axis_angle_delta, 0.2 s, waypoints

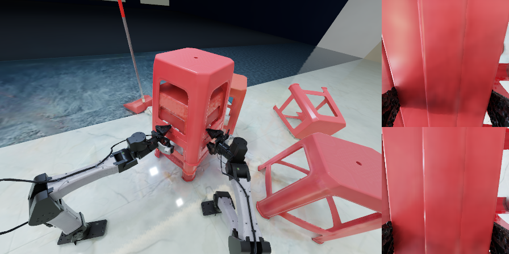R 270 -304 367, 88 46 -12, -11 -6 -99, 90. L 315 -99 369, 65 -76 -8, -6 5 -100, 90. Camera -135 -100 879, 68 -17 -72, -17 -98 8

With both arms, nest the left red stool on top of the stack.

right position: -1.3 0.4 2.7; rotation: -0.29 -0.95 0.04 10.5; gripper: 4.9
left position: 0.0 1.2 2.8; rotation: -0.79 -0.59 0.17 6.3; gripper: 4.9
